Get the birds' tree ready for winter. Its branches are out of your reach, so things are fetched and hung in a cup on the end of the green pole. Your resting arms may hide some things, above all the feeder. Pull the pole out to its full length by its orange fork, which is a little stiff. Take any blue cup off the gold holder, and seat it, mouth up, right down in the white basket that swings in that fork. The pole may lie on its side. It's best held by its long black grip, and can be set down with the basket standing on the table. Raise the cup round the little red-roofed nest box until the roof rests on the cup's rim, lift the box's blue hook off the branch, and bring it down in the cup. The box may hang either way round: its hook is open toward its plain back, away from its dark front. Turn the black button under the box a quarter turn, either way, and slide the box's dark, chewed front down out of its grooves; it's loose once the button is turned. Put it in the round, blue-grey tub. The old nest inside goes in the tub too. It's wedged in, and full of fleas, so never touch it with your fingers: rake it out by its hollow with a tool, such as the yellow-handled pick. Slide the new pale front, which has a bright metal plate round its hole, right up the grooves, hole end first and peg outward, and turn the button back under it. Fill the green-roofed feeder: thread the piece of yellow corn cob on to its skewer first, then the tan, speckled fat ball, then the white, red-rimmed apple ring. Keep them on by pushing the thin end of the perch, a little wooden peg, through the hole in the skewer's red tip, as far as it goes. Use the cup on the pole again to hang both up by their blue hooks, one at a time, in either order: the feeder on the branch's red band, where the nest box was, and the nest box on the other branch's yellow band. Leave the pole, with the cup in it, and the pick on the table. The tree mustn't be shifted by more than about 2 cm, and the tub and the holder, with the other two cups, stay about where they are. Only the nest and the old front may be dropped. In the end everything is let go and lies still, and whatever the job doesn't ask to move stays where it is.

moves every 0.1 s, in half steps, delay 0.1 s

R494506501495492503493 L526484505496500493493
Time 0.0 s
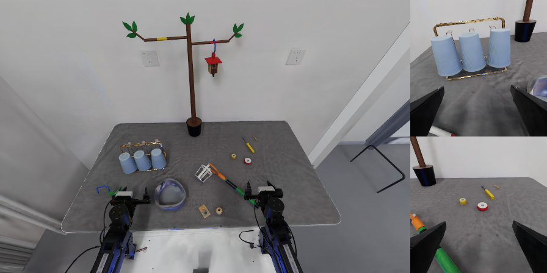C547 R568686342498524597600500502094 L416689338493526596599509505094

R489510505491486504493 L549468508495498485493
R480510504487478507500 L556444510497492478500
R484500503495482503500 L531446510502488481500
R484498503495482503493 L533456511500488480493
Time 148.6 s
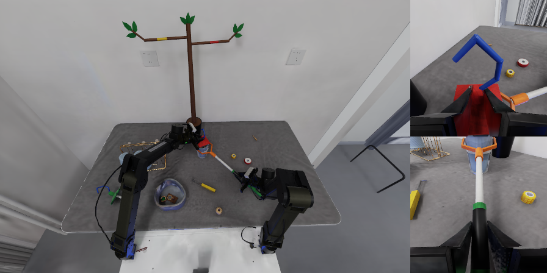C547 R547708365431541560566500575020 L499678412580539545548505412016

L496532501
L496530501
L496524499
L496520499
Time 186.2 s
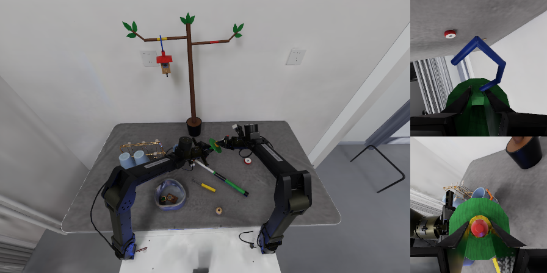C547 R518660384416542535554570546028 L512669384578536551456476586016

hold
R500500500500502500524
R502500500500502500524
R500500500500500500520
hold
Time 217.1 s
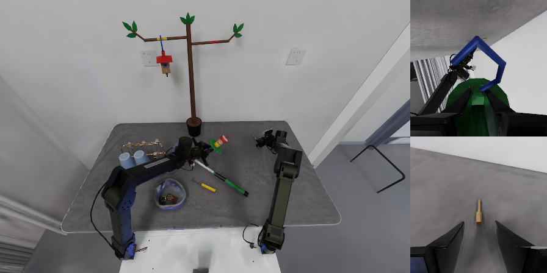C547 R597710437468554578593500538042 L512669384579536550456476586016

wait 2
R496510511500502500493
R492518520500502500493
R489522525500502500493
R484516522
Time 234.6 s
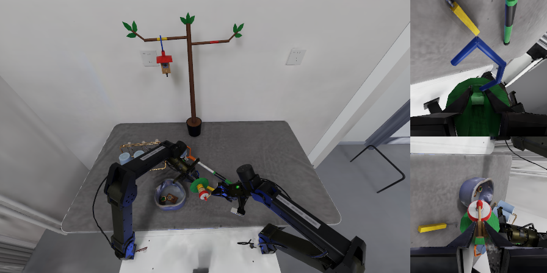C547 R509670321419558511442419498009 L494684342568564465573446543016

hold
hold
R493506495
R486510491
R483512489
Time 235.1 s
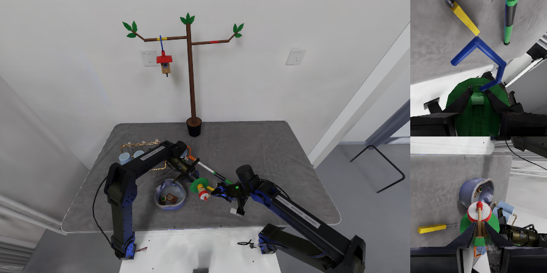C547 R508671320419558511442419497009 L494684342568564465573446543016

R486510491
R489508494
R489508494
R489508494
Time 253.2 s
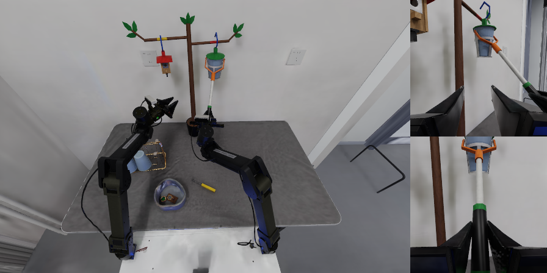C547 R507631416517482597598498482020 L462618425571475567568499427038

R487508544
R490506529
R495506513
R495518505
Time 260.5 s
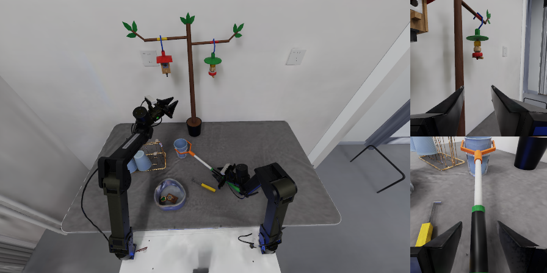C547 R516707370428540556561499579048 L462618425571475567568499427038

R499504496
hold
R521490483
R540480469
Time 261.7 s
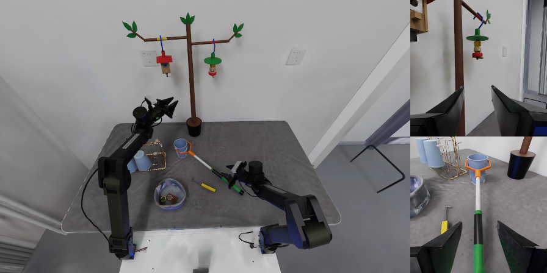C547 R527689361428541556561499579049 L462618425571475567568499427038

hold
hold
hold
hold
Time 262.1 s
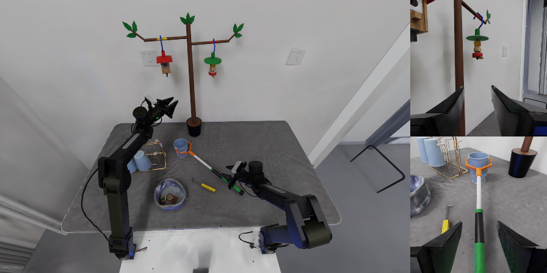C547 R527689361428541556561500579049 L462618425571475567568499427038

hold
hold
hold
hold
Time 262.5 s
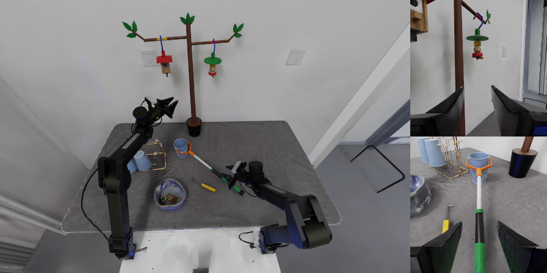C547 R527689361428541555561500580049 L462618425571475567568499427038

hold
hold
hold
hold
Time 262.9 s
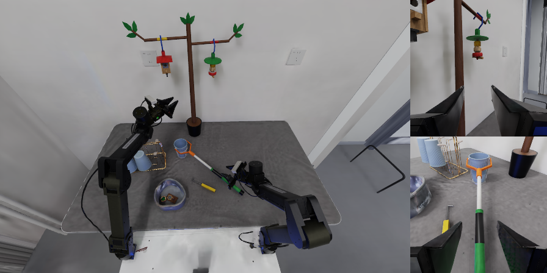C547 R527689361427541555561500580049 L462618425571475567568499427038

hold
hold
hold
hold
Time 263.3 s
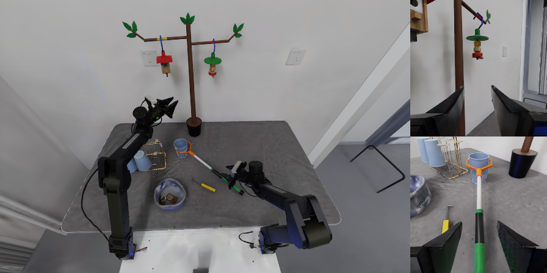C547 R527689361427541555561500580049 L462618425571475567568499427038

done
